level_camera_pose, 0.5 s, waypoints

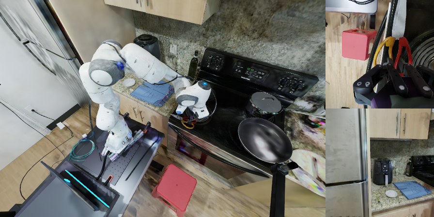R 187 774 472, -5 100 0, 41 2 91, 22. Camera 881, -1 80 61, 100 1 0
R547693368495600500541502591022

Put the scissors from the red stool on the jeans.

R527693407498600499447500585000
